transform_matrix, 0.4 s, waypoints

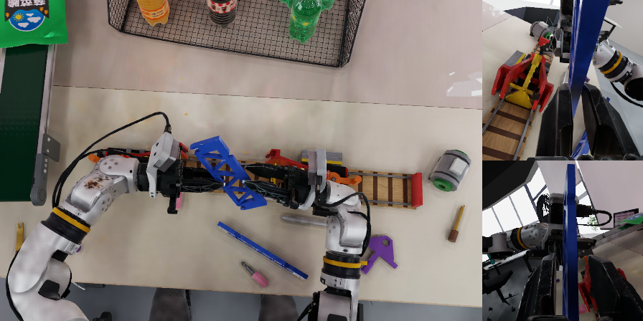R 298 -39 167, 16 95 28, 92 -4 -39, 25. L 291 15 151, 0 -100 -8, -90 -4 42, 8. Camera 139 -29 850, 26 1 -97, 3 -100 0
right matrix: 0.356 0.921 0.156 0.298 -0.322 -0.036 0.946 -0.039 0.877 -0.387 0.284 0.167; gripper: 0.025
left matrix: 0.426 -0.905 0.002 0.291 -0.072 -0.036 -0.997 0.015 0.902 0.424 -0.080 0.151; gripper: 0.008

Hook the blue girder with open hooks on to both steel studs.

right matrix: 0.359 0.919 0.159 0.300 -0.326 -0.037 0.945 -0.023 0.875 -0.391 0.286 0.169; gripper: 0.024
left matrix: 0.426 -0.905 0.003 0.291 -0.072 -0.037 -0.997 0.015 0.902 0.424 -0.081 0.151; gripper: 0.000
